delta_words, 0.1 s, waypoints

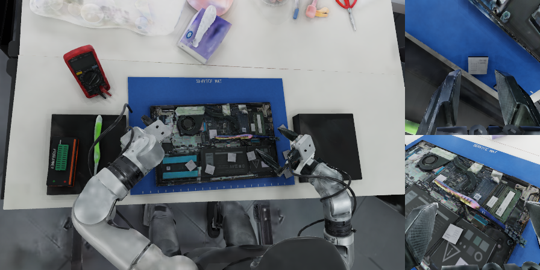R 334 767 154, -63 45 63, 73 8 68, 86. L -10 825 113, -1 100 -1, 68 -1 -74, 34. Camera 858, 19 96 20, 98 -19 0

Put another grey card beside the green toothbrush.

R right 0 L right 3 up 2 away 2 tipright 1 open 1
